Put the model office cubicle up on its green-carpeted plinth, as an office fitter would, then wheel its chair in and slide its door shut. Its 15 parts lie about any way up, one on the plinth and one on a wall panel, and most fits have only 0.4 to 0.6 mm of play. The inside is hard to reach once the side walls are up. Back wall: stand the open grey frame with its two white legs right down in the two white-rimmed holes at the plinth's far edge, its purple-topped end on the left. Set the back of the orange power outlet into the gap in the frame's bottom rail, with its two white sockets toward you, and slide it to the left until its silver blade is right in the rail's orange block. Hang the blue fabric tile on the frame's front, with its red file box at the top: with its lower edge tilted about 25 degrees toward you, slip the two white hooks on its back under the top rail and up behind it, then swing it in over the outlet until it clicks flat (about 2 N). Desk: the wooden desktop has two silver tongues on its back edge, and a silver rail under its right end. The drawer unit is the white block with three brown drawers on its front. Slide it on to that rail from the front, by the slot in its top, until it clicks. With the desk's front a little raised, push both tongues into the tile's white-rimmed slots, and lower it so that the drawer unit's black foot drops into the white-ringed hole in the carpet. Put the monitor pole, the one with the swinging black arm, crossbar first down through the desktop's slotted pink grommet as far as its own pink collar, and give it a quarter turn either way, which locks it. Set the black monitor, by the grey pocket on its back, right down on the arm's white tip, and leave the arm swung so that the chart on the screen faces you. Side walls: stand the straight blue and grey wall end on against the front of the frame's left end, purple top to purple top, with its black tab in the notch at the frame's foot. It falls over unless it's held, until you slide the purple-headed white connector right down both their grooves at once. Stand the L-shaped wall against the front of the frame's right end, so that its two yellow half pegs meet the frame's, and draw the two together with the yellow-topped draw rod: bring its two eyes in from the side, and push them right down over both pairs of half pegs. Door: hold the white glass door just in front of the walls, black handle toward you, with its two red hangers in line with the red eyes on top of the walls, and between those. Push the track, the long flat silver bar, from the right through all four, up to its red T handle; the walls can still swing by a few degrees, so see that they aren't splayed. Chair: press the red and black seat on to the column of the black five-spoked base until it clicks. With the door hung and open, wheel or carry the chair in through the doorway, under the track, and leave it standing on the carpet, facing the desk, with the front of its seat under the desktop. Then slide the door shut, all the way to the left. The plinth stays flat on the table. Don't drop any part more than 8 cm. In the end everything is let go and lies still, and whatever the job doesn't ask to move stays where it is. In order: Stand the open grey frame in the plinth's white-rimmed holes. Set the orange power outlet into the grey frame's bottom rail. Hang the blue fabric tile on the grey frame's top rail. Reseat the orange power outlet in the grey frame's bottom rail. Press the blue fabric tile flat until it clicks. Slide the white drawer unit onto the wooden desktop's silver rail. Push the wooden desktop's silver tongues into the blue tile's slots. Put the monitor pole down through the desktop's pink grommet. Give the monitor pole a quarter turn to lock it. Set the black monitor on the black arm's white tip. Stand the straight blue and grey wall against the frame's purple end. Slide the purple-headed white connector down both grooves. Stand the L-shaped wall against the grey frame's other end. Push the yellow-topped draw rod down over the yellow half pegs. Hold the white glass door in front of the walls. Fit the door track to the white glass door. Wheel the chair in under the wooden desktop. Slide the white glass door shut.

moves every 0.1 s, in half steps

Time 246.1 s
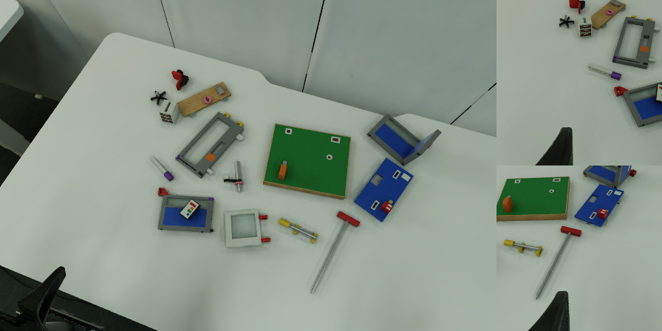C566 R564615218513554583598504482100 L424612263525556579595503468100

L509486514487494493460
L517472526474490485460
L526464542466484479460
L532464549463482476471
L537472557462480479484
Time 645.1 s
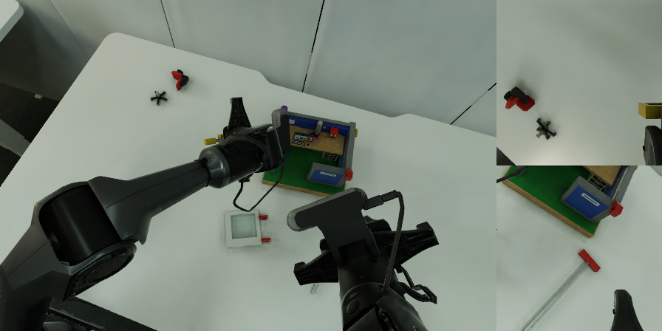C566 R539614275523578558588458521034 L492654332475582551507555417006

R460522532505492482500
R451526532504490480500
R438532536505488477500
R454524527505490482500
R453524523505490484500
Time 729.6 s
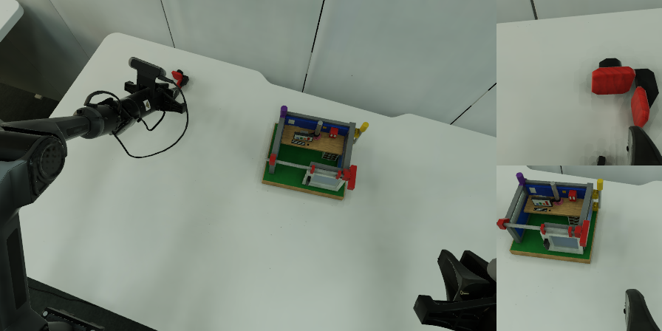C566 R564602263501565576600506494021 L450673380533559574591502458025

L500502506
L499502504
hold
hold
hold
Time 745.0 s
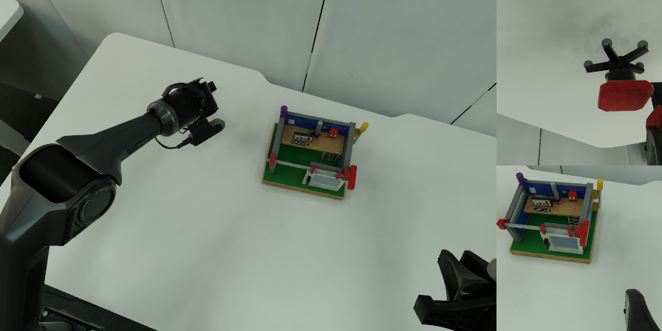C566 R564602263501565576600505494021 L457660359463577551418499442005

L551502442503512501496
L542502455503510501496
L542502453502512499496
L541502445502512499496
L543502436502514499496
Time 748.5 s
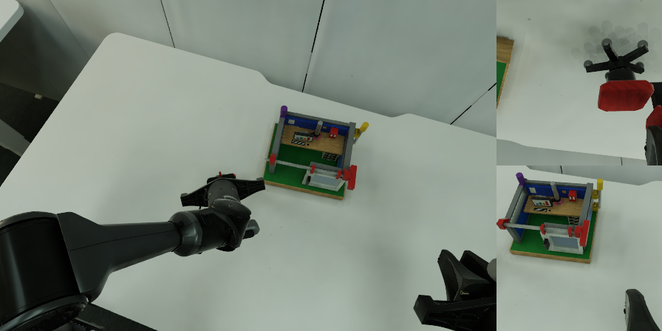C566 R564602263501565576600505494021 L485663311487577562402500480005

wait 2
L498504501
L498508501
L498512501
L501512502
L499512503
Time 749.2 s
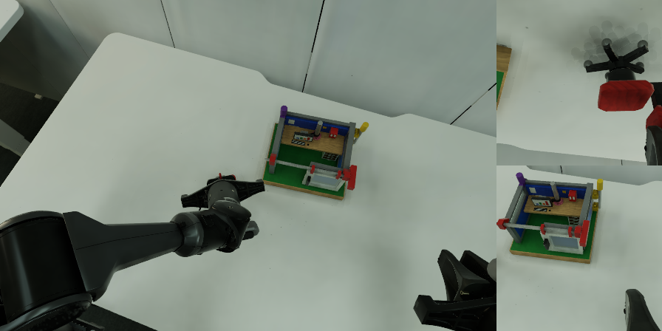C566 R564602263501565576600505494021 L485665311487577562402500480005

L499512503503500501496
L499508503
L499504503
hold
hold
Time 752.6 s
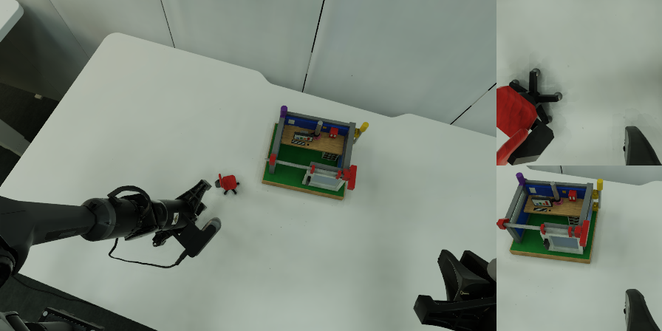C566 R564602263501565576600505494021 L471677297527592529435540435029

L511478543499466456500
L517482547497468457500
L521488548492470456500
L520494542489472457500
L522492543487474458500
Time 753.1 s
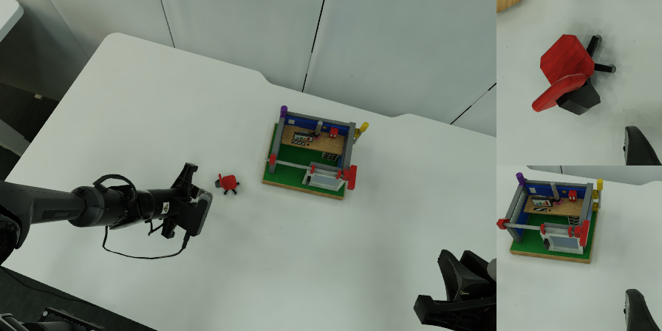C566 R564602263501565576600505494021 L473675304544583533464550421029

L523486541484476457500
L523484539482476455500
L519484532480478456500
L517484528478480457500
L514484523477482459500
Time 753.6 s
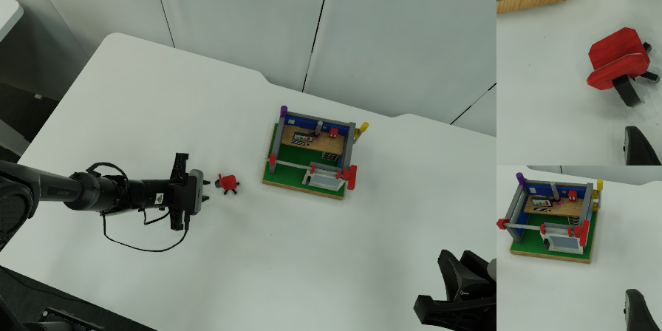C566 R564602263501565576600505494021 L475675310561573530494542410029

L513482521475482460500
L509482516473484460500
L508480512471486461500
L505480509471486461500
L502478508469488462500
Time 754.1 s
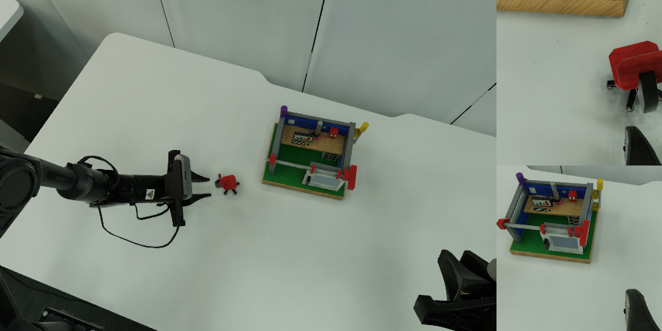C566 R564602263501565576600505494021 L476674310575563522511521403029

L501478504467488462500
L499476503465490463500
L499480503477494474500
L502482506491496484500
L503486510499498492500
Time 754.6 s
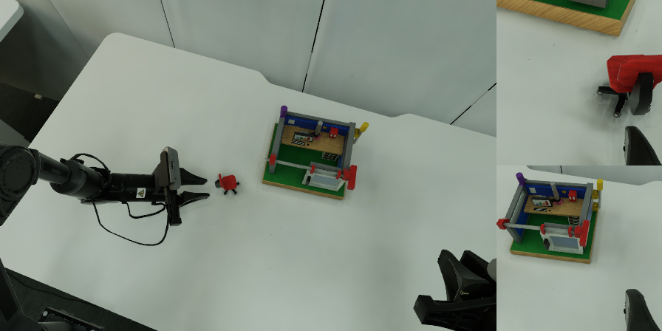C566 R564602263501565576600505494021 L475672309583553516518501402029

L504488511
L502490512
L502490512
L501492510
L502494506
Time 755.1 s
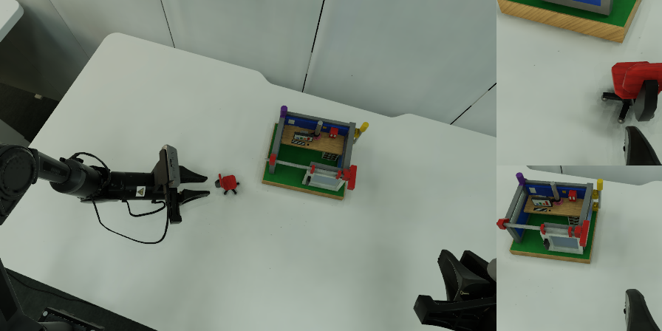C566 R564602263501565576600505494021 L475671310584552516519501402029

L501498504
hold
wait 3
L507506502
L513512502
L513510502
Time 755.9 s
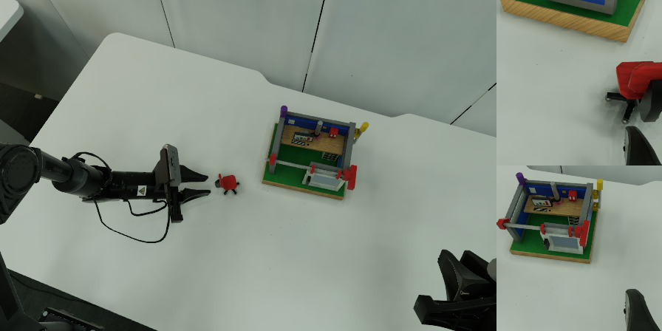C566 R564602263501565576600505494021 L476672311584551517519500402029

L516508503
L518508503
L518508503
L518510503
L518510503
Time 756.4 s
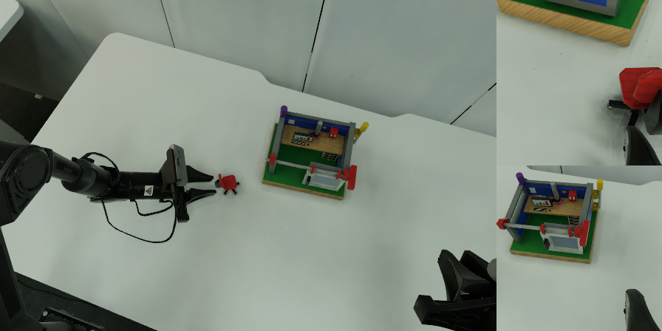C566 R564602263501565576600505494021 L479673312584551517520500402029

L518510503
L511508503
L506506500
L502504499
L502504499
L502504499
L502504499
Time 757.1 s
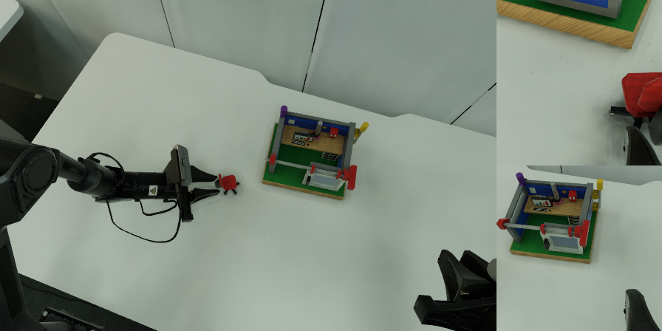C566 R564602263501565576600505494021 L481674312585550517519500402029

hold
hold
L500502500500498500471
L500502500500498500471
L499502498500500500486
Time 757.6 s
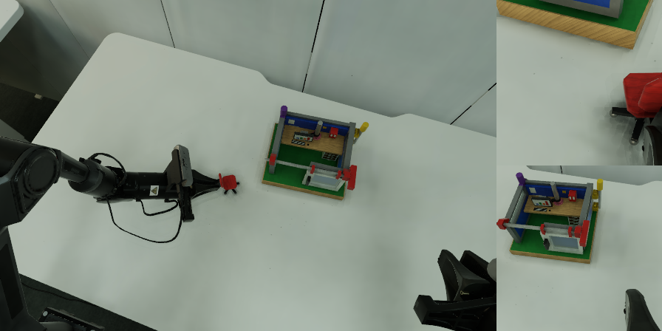C566 R564602263501565576600505494021 L481674312584551518520501402007

L499500498500500500493
L499500498498500501493
L499502496498500501493
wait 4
L499484498
L499468498500498500493
L499454498503496497493
L500444500506494494493
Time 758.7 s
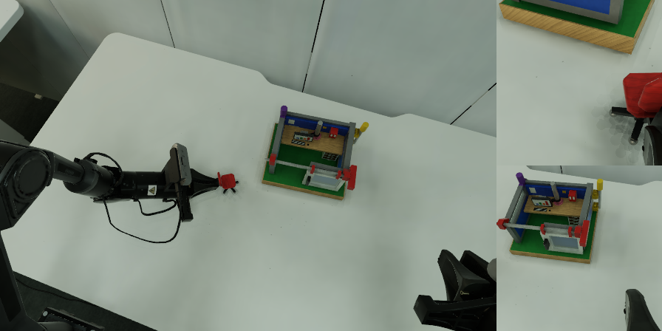C566 R564602263501565576600505494021 L480672312584551519521501402007

L500432500512488490493
L497422503515482487493
L507410515524474482493
L515402527531468480493
L541406544533464479493
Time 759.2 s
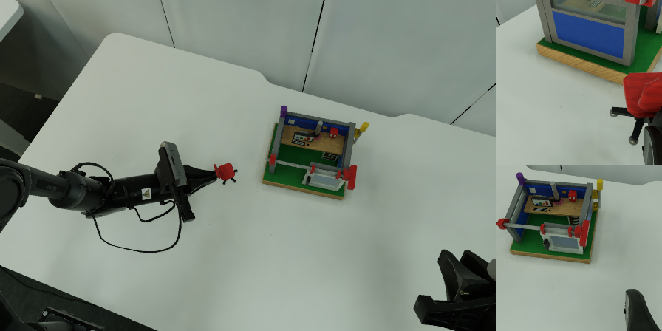C566 R564602263501565576600505494021 L481659312583543537536509407007

L559410559533462479493
L569420558529462480493
L569424554527462479493
L554434544522470483493
L553436534519468481493
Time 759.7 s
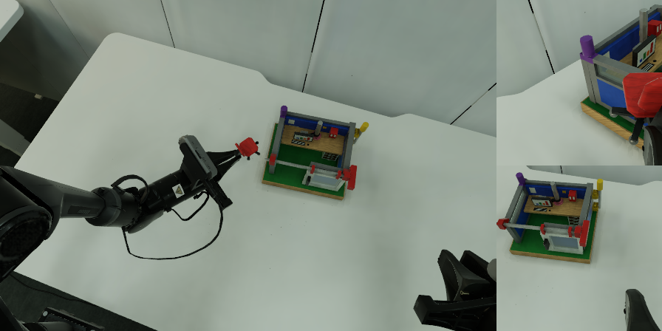C566 R564602263501565576600505494021 L495649320575529560557518420007

L558438526517466482493
L562442510513460481493
L560448498511458482493
L548462480503458482493
L540472468499458484493
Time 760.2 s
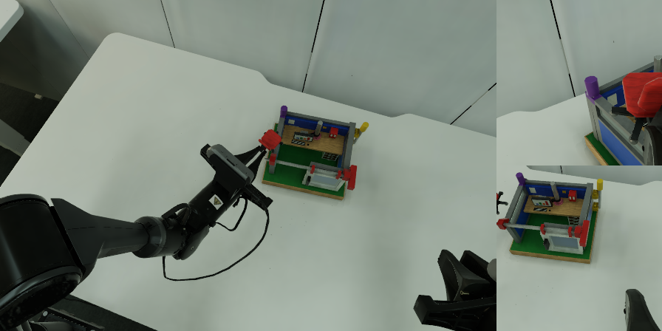C566 R564602263501565576600505494021 L508642317559521578577516438007

L529484453494458487493
L523492440490460488493
L513492456493470492493
L506502454490474495493
L504508446489474497493
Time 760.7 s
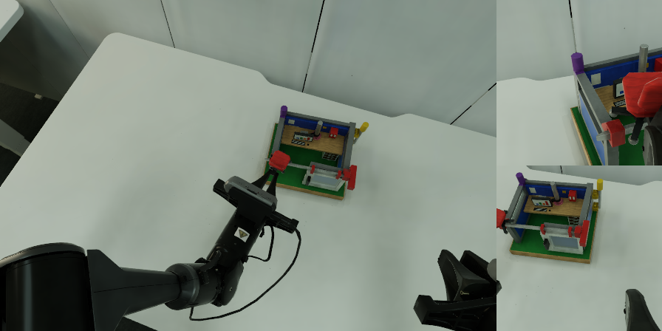C566 R564602263501565576600505494021 L512644305542526587589508454007

L504512440487474498493
L509528443481474500493
L510542451477472501493
L509542463480476502493
L516554478478480503493
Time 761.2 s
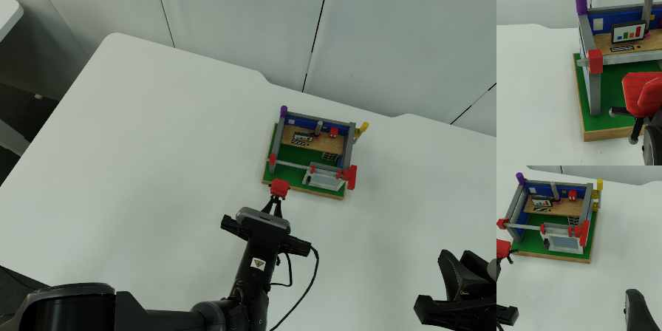C566 R564602263501565576600505494021 L514652294526540588595504470007

L522558491478482503493
L520546498482486502493
L519538507487490500493
L517530515491494499493
L517528520493494498493
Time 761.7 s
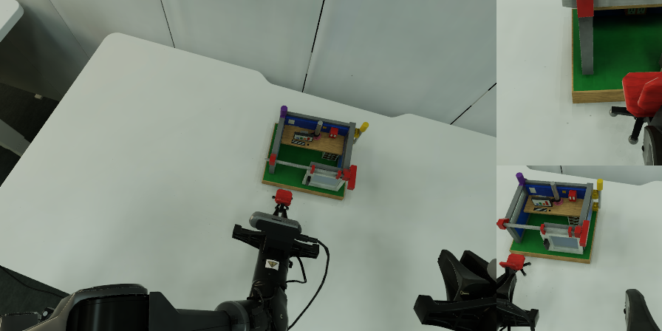C566 R564602263501565576600505494021 L518663293519550585597503476008

L512516517
L510510518
L509506520
L509504520
L510502520
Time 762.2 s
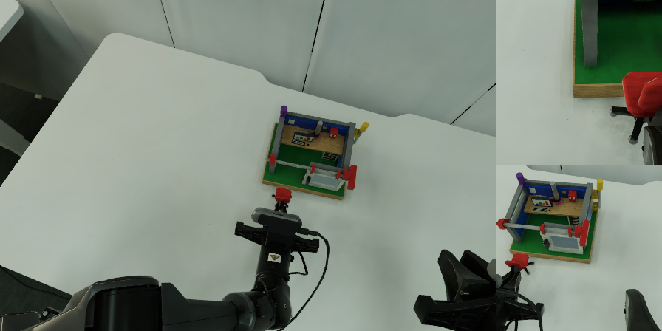C566 R564602263501565576600505494021 L518667295517552584598503478008

L513500521
L515500520
L514500519
L513496515
L512492511
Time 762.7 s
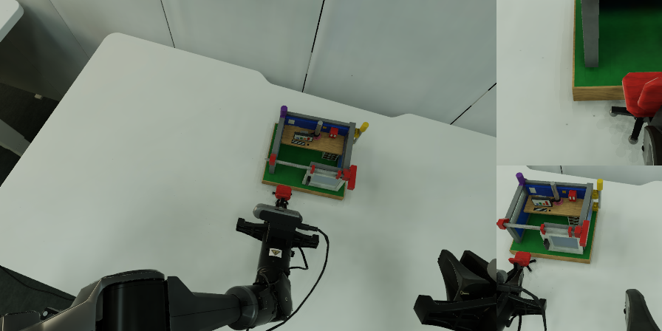C566 R564602263501565576600505494021 L518669298517552584598504478008

L511488509
L509488508
L509488508
L508490506
L506492505
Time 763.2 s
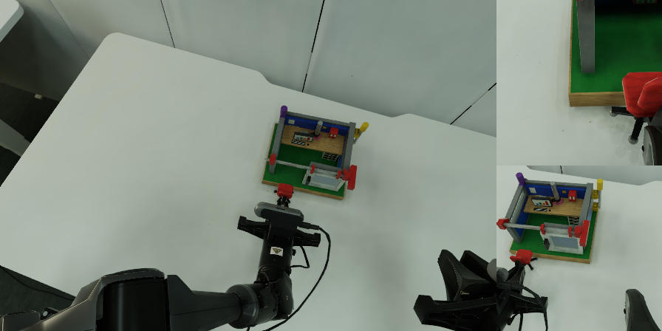C566 R564602263501565576600505494021 L519668298517551584597503478008

L503496503
hold
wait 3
L502500508498502501493
L505502515499504503493
L506502525
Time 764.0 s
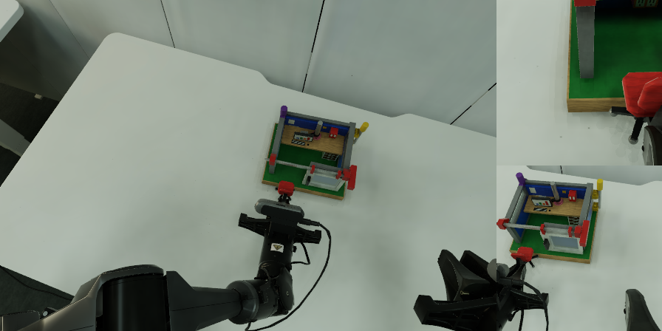C566 R564602263501565576600505494021 L520668300518552584597502478008

L508500533
L509502535
L509506535
L509508535
L509508535
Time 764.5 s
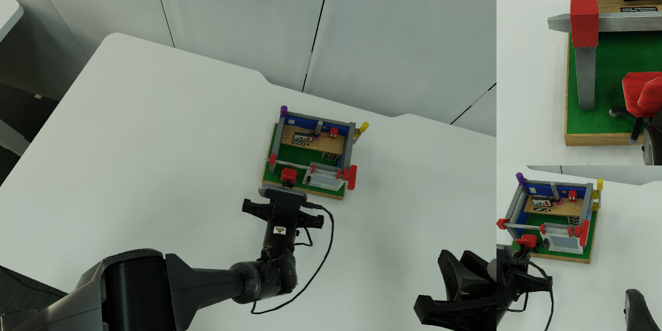C566 R564602263501565576600505494021 L522667308519551584597501477008

L509506535
L509506535
L509506535
L509508535
L508508533
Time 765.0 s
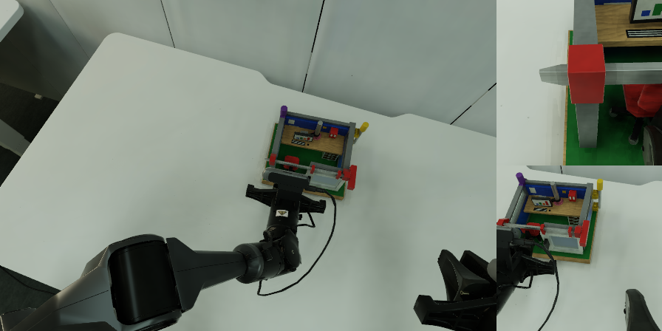C566 R564602263501565576600505494021 L524667316519551584597501477008

L507508529
L506508525
L507508523
L505508515
L504508513
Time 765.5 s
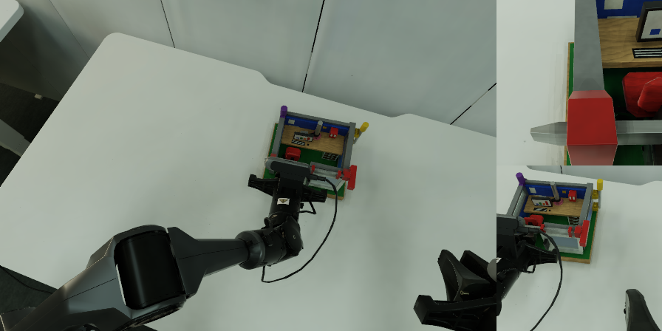C566 R564602263501565576600505494021 L525668321518551584597502477008

L504508513
L504508513
L504508513
L504508513
L504508513
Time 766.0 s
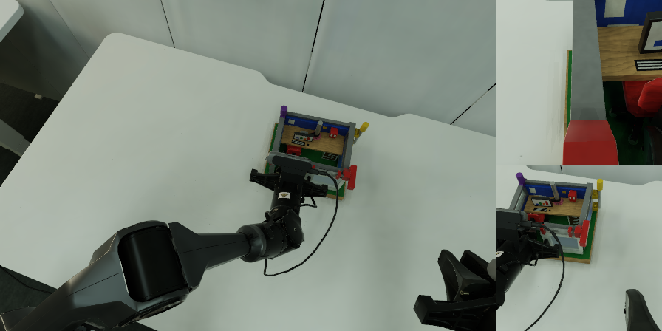C566 R564602263501565576600505494021 L526668324519551584597502477008

L502506508
L501506502
L499508498
L499508498
L499506498
L499506498
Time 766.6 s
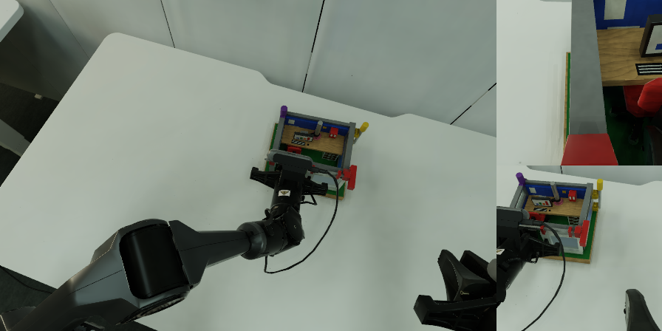C566 R564602263501565576600505494021 L526669325519552584597503476008

L499504498
hold
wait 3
L500500500500500500514
L500500500500500500511
L500500500500500500507
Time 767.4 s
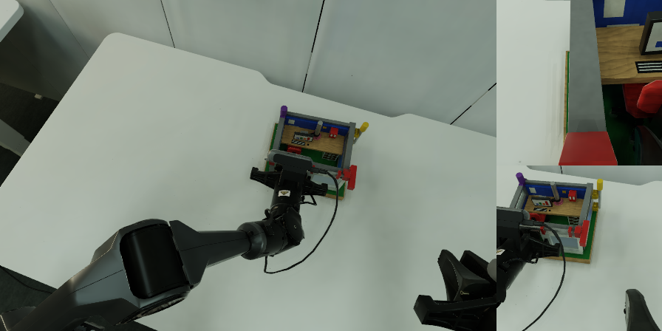C566 R564602263501565576600505494021 L526669325519552583597503476018

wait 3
L497500484
L494498468
L489496459
L489490451
L491482451
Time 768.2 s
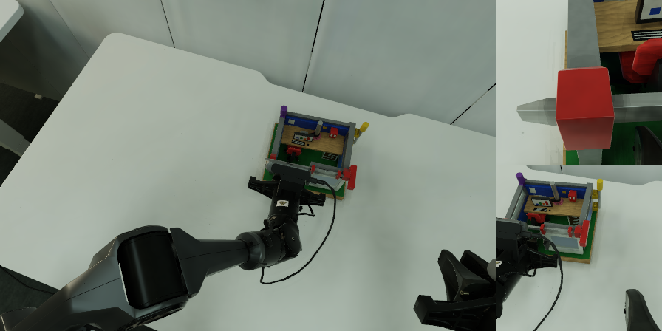C566 R564602263501565576600505494021 L525671319519553582597504475018

L489482453
L492480454505498496500
L492480454505498496500
L503478455511498496500
L512474458515498495500
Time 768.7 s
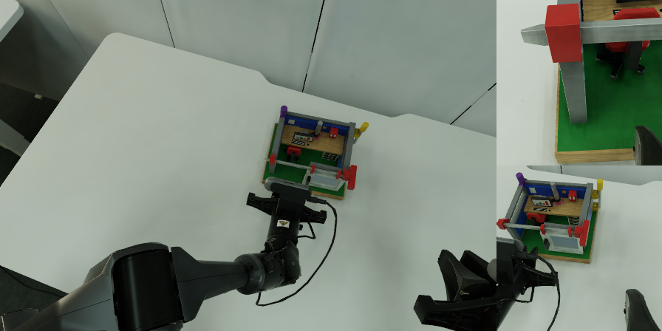C566 R564602263501565576600505494021 L525669310520551584597503475018

L512476471515496495500
L515482483515496495500
L518484492515496493500
L519486494515498493500
L519484494513498494500
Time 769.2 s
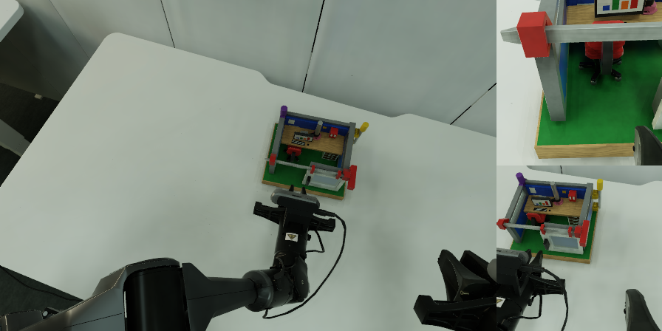C566 R564602263501565576600505494021 L528666306520543588597502477018

L518484492513500496500
L519484494513500496500
L519484494513500496500
L519484494513500496500
L513486494510500497500
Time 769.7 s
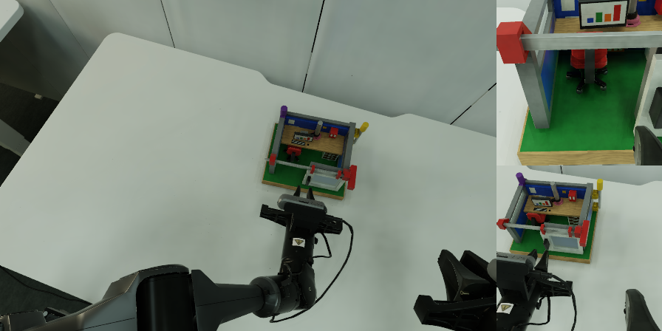C566 R564602263501565576600505494021 L531665305520538590597502477018

L509488495508500498500
L505490496506500498500
L504490499
L501492497
L501492497
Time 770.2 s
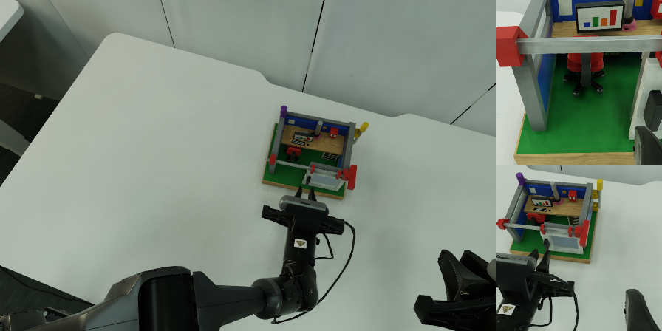C566 R564602263501565576600505494021 L532664305520536591597501478018

L501494497
L502496499
hold
hold
hold
L504502511
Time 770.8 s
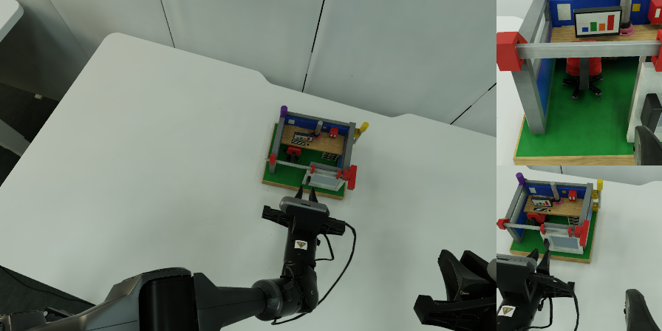C566 R564602263501565576600505494021 L532664305521535591597501477018

L505502523
L506502534
L507502536
L502504527
L498506513
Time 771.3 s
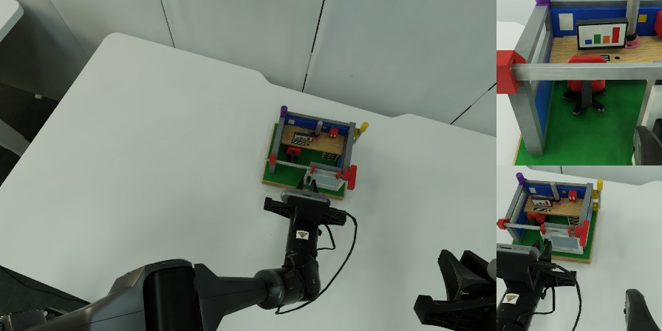C566 R564602263501565576600505494021 L533663310520534592598500479018

L480506510
L466508511
L452506513
L447500517
L447498517
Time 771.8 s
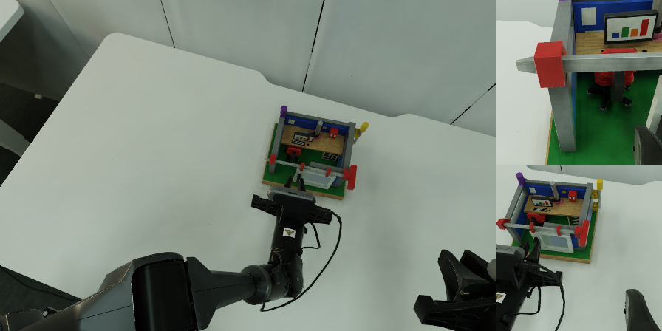C566 R564602263501565576600505494021 L527665311521534592597502477018

L450498516
L464498511
L469498510
L471498509
L471496507
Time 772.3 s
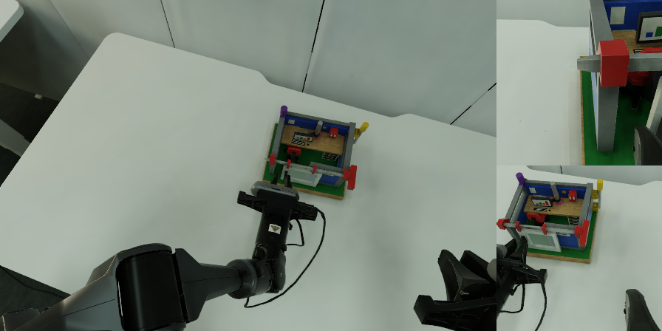C566 R564602263501565576600505494021 L519665313521534592597502477018

L471496509
L477498507
L479498507
L479498507
L481498506
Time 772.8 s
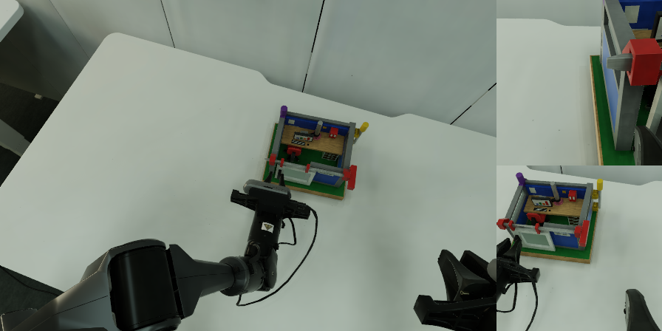C566 R564602263501565576600505494021 L516665314522534591597501476018

L481496506
L481496506
L485496505
L487496506
L489496506
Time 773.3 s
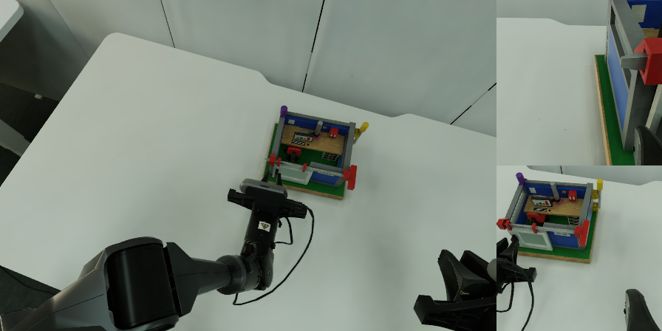C566 R564602263501565576600505494021 L515665314522535591597501476018

L490496503
L490496503
L490496503
L493498504
L494500502
L498502501
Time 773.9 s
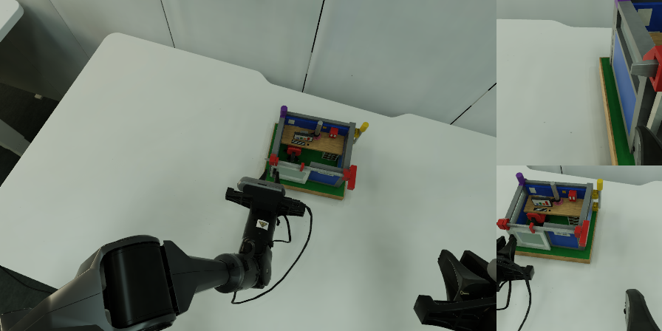C566 R564602263501565576600505494021 L514664315521535591597501477018

hold
hold
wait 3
L500500500500500500540
L500500500500500500540
L500500500500500500540
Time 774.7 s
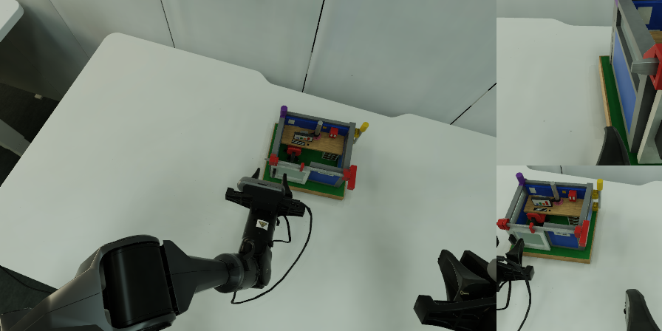C566 R564602263501565576600505494021 L514664315521535591597501477052

L500500500500500500540
L500500500500500500534
L500500500500500500517
hold
hold
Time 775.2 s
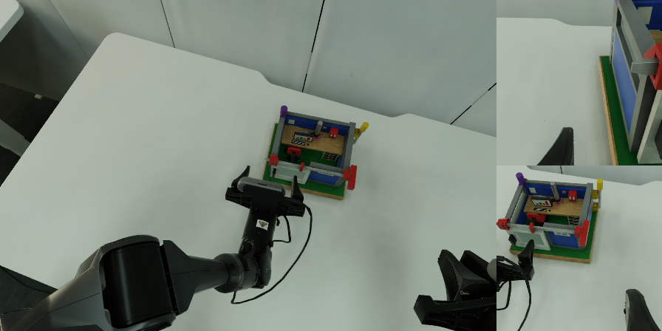C566 R564602263501565576600505494021 L514664315521535591597501477099

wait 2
L499498484
L500496468
L499492458
L504488453499500496500
L504476467498502492500
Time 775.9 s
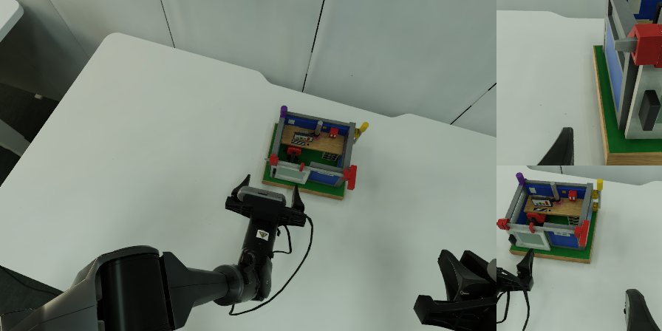C566 R564602263501565576600505494021 L514664309522537590597500476099

L505466484496502489500
L508448499490506480500
L513436507484510476500
L512416511480516469500
L509400514477520467500
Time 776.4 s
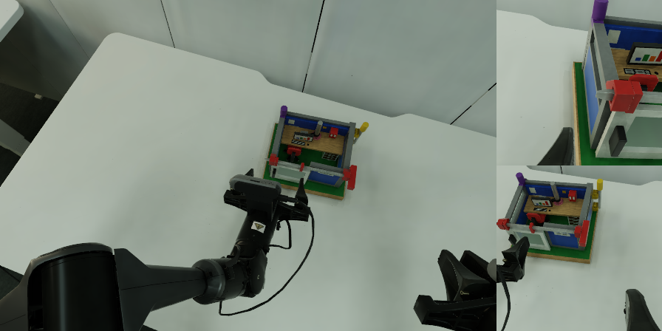C566 R564602263501565576600505494021 L515650309533541585594482472099

L500386506476524465500
L493378498476526465500
L479376486480528469500
L467376477481528473500
L454382466482530476500
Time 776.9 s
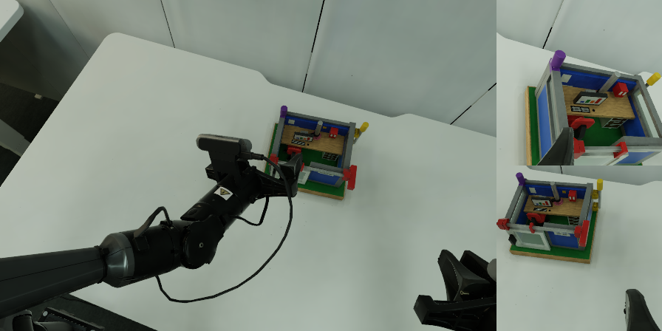C566 R564602263501565576600505494021 L511626309554543572582457464099

L444386461483530480500
L434396456488528487500
L424402453489528493500
L425426457492522501500
L428448460494516506500
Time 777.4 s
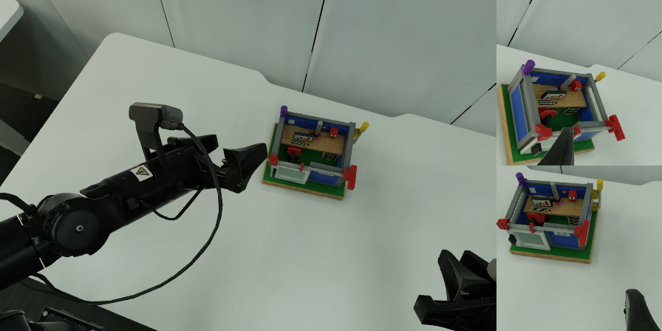C566 R564602263501565576600505494021 L495600301572541556569443454099

L430464464495512510500
L450480476495508510500
L448486475495504512500
L439486473496502514500
L428482472498500513500
